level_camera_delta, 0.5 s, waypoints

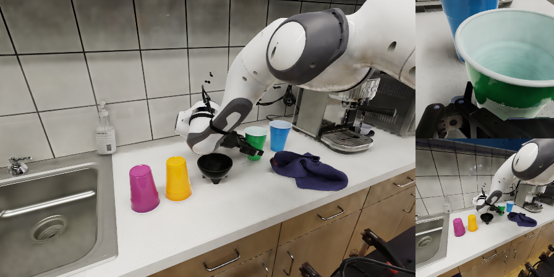R 197 407 761, 90 40 17, 20 -4 -98, 87. Camera 451, 0 43 90, 100 1 0

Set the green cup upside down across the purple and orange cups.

R498499506504496501500
